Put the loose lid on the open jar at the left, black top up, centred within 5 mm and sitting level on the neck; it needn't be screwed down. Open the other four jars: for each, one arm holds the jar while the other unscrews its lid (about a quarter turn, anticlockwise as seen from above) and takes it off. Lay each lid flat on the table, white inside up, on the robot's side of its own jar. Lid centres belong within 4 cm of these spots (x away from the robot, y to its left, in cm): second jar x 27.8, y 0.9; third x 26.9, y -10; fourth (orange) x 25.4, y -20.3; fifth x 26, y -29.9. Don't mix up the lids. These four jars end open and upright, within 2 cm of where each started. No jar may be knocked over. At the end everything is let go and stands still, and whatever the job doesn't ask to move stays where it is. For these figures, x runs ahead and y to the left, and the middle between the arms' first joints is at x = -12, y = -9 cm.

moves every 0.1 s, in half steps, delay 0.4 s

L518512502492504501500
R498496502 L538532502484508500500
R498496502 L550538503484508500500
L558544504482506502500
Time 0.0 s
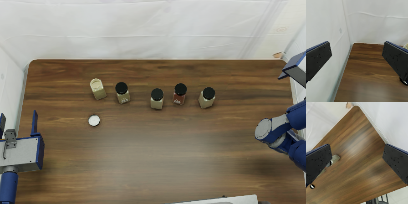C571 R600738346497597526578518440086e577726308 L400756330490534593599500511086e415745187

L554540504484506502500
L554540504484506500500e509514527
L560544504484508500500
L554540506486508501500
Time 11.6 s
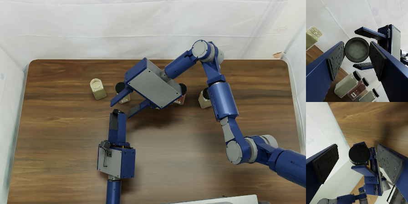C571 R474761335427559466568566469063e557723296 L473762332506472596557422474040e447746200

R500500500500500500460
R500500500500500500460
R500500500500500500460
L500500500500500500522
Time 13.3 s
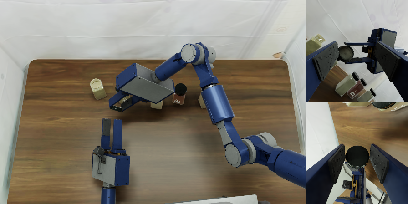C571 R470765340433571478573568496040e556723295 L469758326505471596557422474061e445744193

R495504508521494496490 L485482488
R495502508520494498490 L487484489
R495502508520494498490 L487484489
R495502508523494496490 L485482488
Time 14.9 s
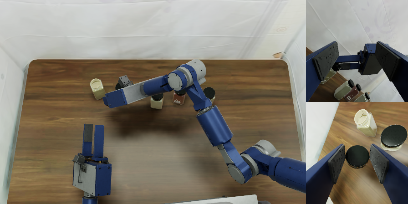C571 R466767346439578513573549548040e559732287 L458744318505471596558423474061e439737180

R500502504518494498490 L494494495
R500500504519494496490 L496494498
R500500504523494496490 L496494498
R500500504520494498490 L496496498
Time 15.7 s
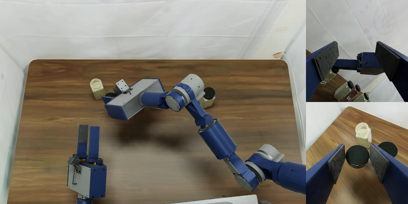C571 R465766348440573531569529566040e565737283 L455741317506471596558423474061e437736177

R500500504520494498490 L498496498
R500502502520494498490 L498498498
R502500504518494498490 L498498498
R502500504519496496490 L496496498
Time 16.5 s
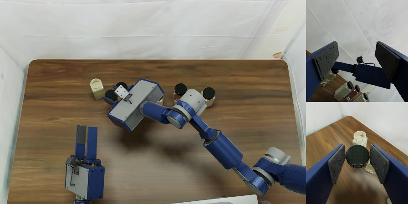C571 R465766350438564546563505578040e572742281 L454740316506471596558423474061e436735176

R500502502 L498498498
R500502502 L498496498
R500502502 L498496498
hold
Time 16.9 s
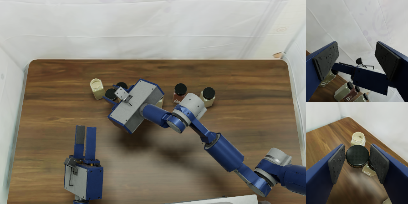C571 R466767351439562549562500578040e573743280 L454739316506471596558423474061e436735176

hold
hold
hold
R493502509 L501494510
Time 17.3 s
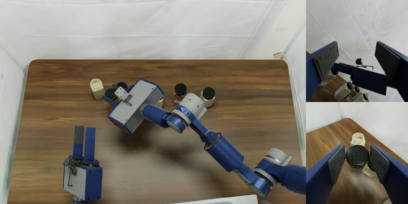C571 R465766351438562549562500578040e573742281 L453738315506471596558423474061e436734175

R484504514 L504486521
R487500511 L503490514
R487500511 L503492512
R484502516 L506488519
R480502518 L506486523
R478502518 L506490523
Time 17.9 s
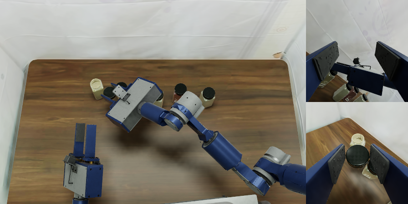C571 R464767352439562549562500578040e571741281 L454737317506472596558423474061e436735176

R478504518 L506492521
R480504518 L506492521
R480502518 L506494521
R480504518 L504494519
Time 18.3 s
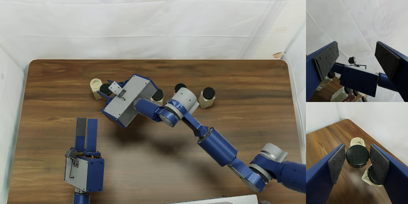C571 R461768355439562549562500578040e569739283 L455736321506472596557422474061e438736178

R480506516 L504494519
R480506516 L506496519
R482510514 L506498519491504505500
R485514512 L506500519485508512500
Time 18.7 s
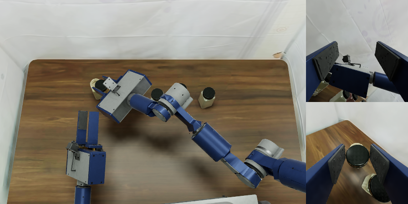C571 R457769359439562549562499578040e565736285 L456734325506472596557422474061e441738181

R491516507 L506500517482508514500
R498512502 L509502515480510516500
R500510500 L507504515480510516500
R500510500 L507504515482510516500
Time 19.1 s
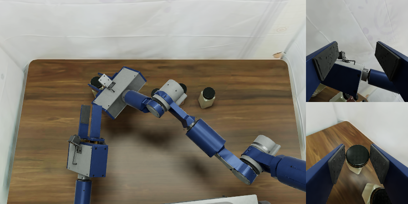C571 R452771363439562549562499578040e561732287 L457733330509476597559423475061e443739184

R500506500 L509506515480510516500
R500502500 L506502517480510518500
R500502500500500500517 L504502517482510518500
R500502500500500500517 L507504515482510516500
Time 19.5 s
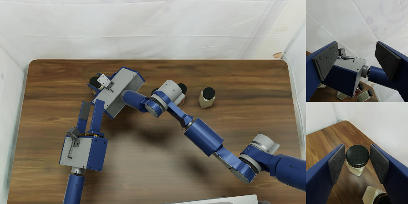C571 R451773363438561549562499578040e561732288 L459734333518492598566427482061e443739185

R505498488500500500512 L507504515482510514500
R508494479 L505502513485508512500
R508496479 L503502510489506511500
R506500479 L503502510489506511500e493522546
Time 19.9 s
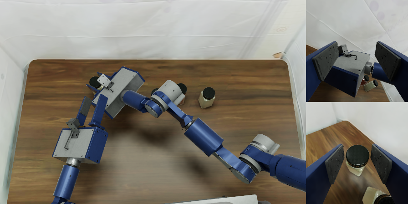C571 R451774364438561550562499578051e561732288 L461735336526509596574434487061e445743191

R507506475 L505502511487506511500e492524555
R506508477 L505502511489506511500
R508510477500502502507 L505504513489506511500
R509510475502506502507 L505504513487508511500
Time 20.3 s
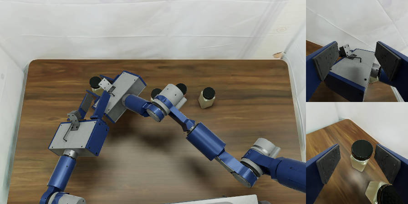C571 R452773359438562549562500578057e562734285 L462736339530523593579440489061e446747201

R508510477502506500500 L505502511489506511500
R508510479502508502500 L505502511489506511500
R510510479504510502500 L505506513487508511500
R508512477502508502500 L505502513489508511500
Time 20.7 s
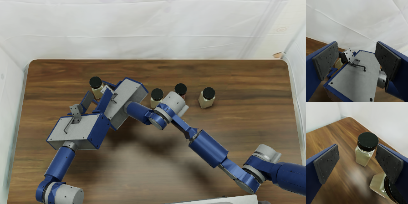C571 R454775354439561550563500577063e564738281 L463738341532534588583446491061e446751213

R508510479502508502500 L505504513489506511500
R512514479504510502500 L507506513487506511500
R512514479504508502500 L507506513487506511500
R514514481502508502500 L505506513489508511500
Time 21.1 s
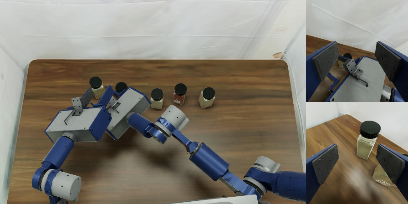C571 R457777350442560555568499573064e565742274 L464739343533545583587451492061e447752227

R516512484504510502500 L505508513487508513500
R514512483504508500500 L507506513487506511500
R518514486502508502500 L507506513489506511500
R521514490502510502500 L507510513487508511500
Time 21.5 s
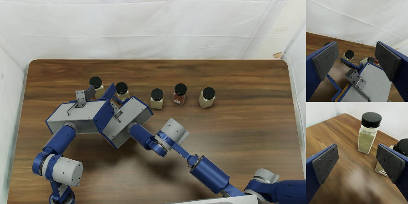C571 R459780346444557560573499569064e566744266 L465741345533555576590458492061e448751240

R519514490504508502500 L507510513487508511500
R521512494504508502500 L507512513489508511500
R524514499504510502500 L509516515485508512500
R518510500502508502500 L507510513489506511500
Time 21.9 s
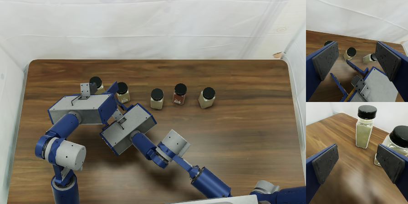C571 R463782343448555565577498564064e566746258 L466743348531566569593465491061e449748251

R516510502502508500500 L507510513489506511500
R518508504504510502500 L509518513485508512500
R512506501504508502500 L507512513489506509500
R512506503502508502500 L507512513489506509500
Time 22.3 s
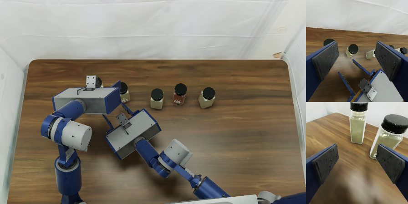C571 R466784342451553569581498559064e567747253 L468746350529574560595471489061e449745260

R512504505502510502500 L509518513487508513500
R510504505504508502500 L507514513489506511500
R508502505504508502500 L507516511487506509500
R510504505504510500500 L507518511487508511500
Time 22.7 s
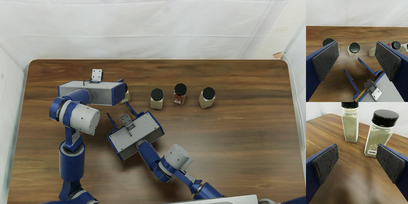C571 R470786343455550574584498554064e567747248 L469749353526581552597478487061e450741267

R506502505502508502500 L507514509489508511500
R504500504502508502500 L505514509489506511500
R506502505504508502500 L505514509487506511500
R504502502504508502500 L505512509487506511500
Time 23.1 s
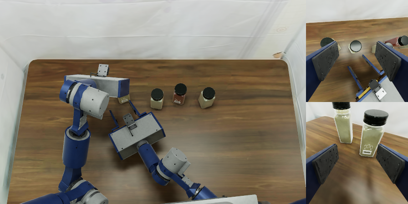C571 R473786345460547578588498547064e565746245 L471754355521589541597485484061e450736274

L504506504493504505500
R502500502502504500500 L502506504493506505500
R504502502502508500500 L504512502489506509500
R504500502502508500500 L504508504489506511500
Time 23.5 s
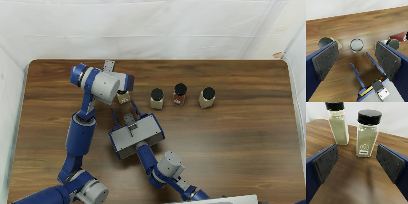C571 R474786346464545582591499541064e562744243 L472757357515594531598491480061e450731280

L502504504493504505500
R502502502502504502500 L502504504493504505500
R502502502504508502500 L504508502491506507500
R502500502504508500500 L504506502491506507500
